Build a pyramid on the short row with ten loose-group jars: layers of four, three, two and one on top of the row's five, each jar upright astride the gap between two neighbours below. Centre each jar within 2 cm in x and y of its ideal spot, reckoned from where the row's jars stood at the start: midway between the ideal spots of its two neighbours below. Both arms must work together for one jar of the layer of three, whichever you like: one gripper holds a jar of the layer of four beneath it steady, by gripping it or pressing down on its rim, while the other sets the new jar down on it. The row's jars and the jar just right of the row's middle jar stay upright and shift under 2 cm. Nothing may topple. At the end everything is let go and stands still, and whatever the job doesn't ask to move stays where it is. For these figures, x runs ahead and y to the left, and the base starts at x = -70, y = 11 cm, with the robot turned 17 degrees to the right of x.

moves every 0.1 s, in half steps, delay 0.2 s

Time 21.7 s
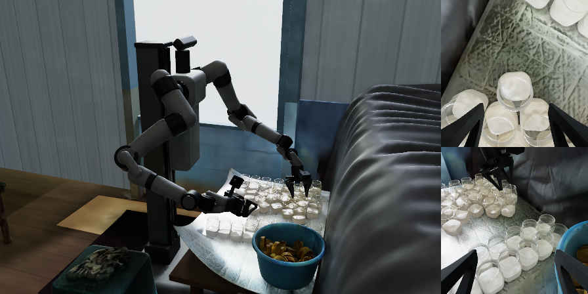C520 R530686603574527562564500423074e414638598 L590712664507591460402500482062e520629728

L501516496
L500516494
L500514494
L497510495
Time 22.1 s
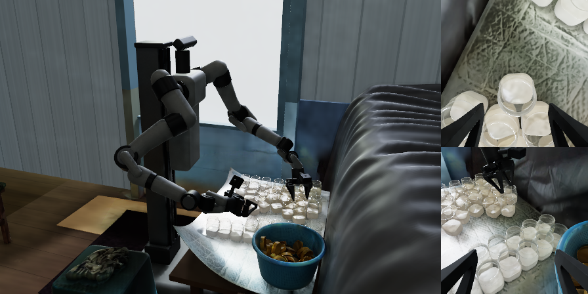C520 R530686603574527562564500423074e414638598 L591715664508592461402500481062e521630726

L497504495
L497502495
L497502495
L497502495
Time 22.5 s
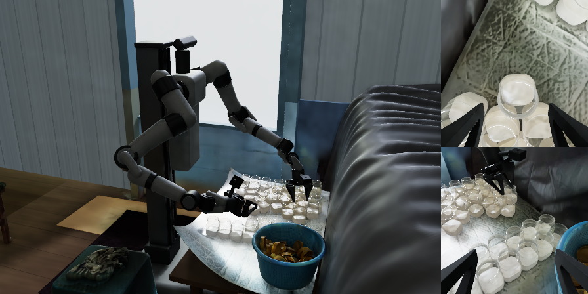C520 R530686603574527562564500423074e414638598 L591717664508592461402500481062e521630725

L499502496
hold
hold
hold
hold
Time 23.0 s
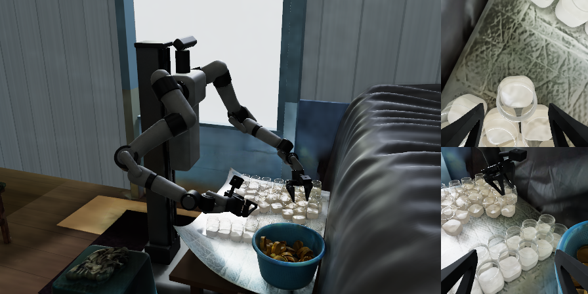C520 R530686603574527562564500423074e414638598 L591717663508591460402500481062e520631724

L498518501500498500507
L498530499500498500507
L493530498
L493524496
L501518498
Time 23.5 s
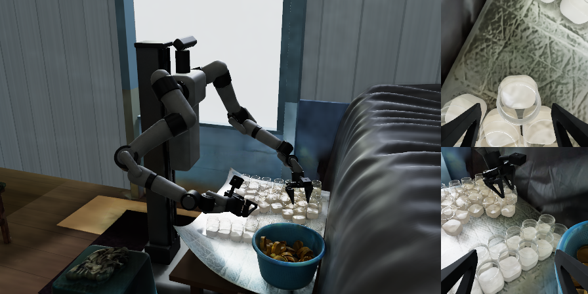C520 R530686603574527562564500423074e414638598 L591720663508592461402500481068e520632723

L501516498
L499512498
L499512496
L499514498
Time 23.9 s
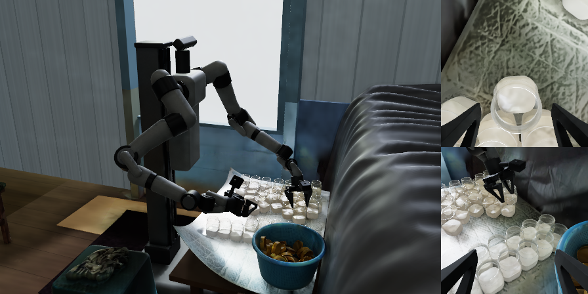C520 R530686603574527562564500423074e414638598 L591724663508592461402500481068e520633720

L498514501
L499512498
L499506498
hold
